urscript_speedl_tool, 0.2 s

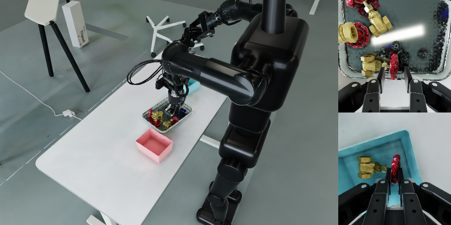R 61 888 1212, -20 98 -6, -41 -3 91, 13. L 9 896 896, -6 99 11, 68 -4 73, 35. Camera 956, -1 70 71, 100 2 0

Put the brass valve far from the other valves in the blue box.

speedl(in_tool([-0.008, -0.001, 0.044, 0.00, 0.00, 0.00]), a=5) # right
rq_move(255) # right
speedl(in_tool([-0.002, 0.000, 0.029, 0.00, 0.00, 0.00]), a=5) # left
rq_move(168) # left
